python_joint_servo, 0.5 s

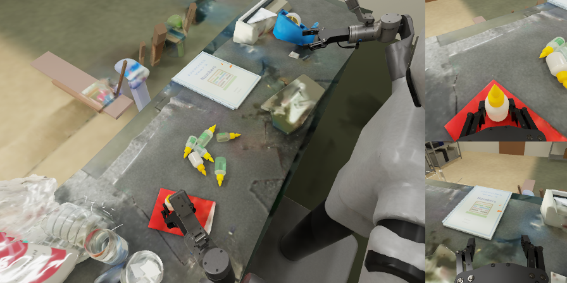R joints -18 22 58 -114 13 36 72, 370 -424 188, 88 39 -28, 41 -91 -1, 72. L joints 24 27 -18 -120 -19 34 -28, 433 292 44, 84 -32 -44, -37 -93 -3, 36. Camera 201 427 761, 30 -44 -84, -83 -56 0
right.servo_j([-0.315, 0.387, 1.005, -1.982, 0.225, 0.631, 1.264])
right.gripper.move(0.072)
left.servo_j([0.411, 0.478, -0.315, -2.092, -0.333, 0.597, -0.490])
left.gripper.move(0.036)

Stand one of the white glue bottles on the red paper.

left.servo_j([0.407, 0.478, -0.316, -2.094, -0.333, 0.608, -0.490])
left.gripper.move(0.057)
